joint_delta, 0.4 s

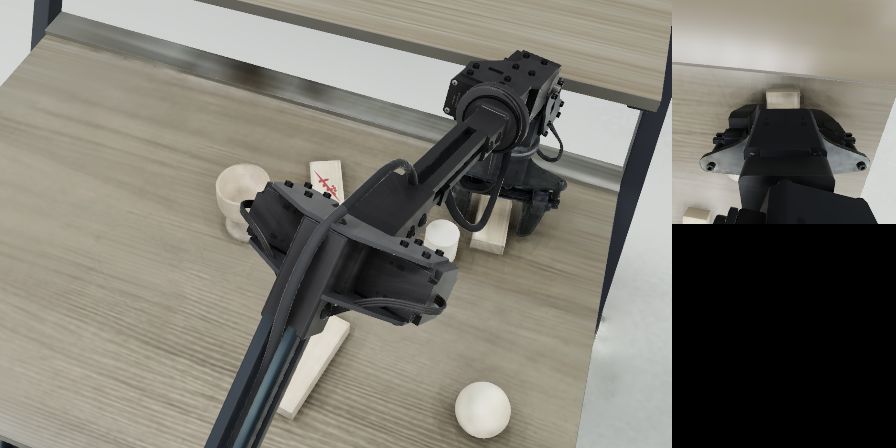R joints -11 47 -31 0 74 -18, 450 -83 18, 0 0 -100, 13 -99 0, 49. Camera -20 -124 593, 56 23 -80, 38 -92 0

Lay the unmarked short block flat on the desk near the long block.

R501505495499502501495
